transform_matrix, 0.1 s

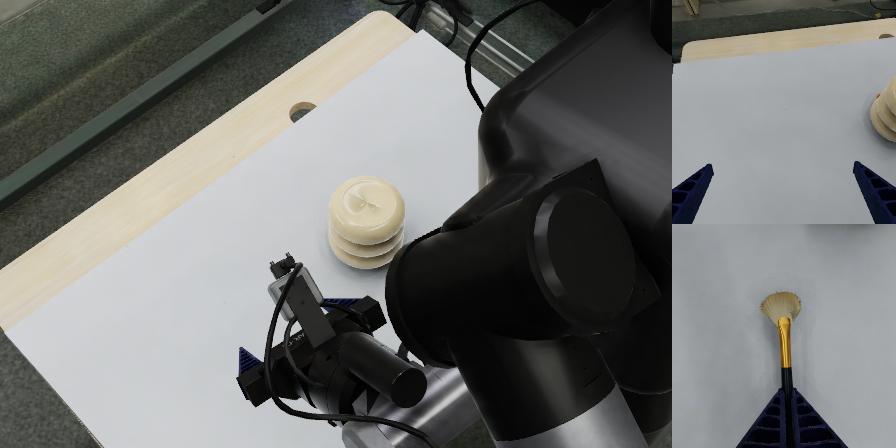R 218 -191 42, 11 46 -88, 97 -23 0, 7. L 236 218 209, 80 -12 -59, -15 -99 1, 103. Camera -159 511 1203, 39 -36 -85, -69 -73 0
right matrix: 0.200 0.974 0.111 0.218 0.859 -0.229 0.457 -0.191 0.470 0.004 -0.882 0.042; gripper: 0.007
left matrix: 0.588 -0.145 0.796 0.236 -0.082 -0.989 -0.120 0.218 0.805 0.005 -0.593 0.209; gripper: 0.103

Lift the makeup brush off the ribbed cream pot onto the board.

right matrix: 0.183 0.978 0.104 0.214 0.865 -0.210 0.456 -0.196 0.468 0.007 -0.884 0.021; gripper: 0.000
